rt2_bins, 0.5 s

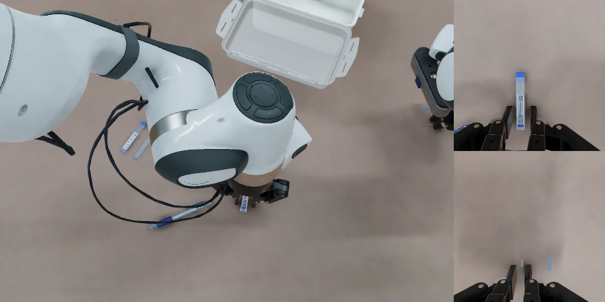R 443 -429 17, 0 -1 -100, 98 18 0, 14. L 279 -47 13, 0 0 -100, -18 -98 0, 26. Camera 0 -3 799, 43 -1 -90, 0 -100 1

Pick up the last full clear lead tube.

0 128 128 128 128 128 128 216 129 128 129 128 129 128 229
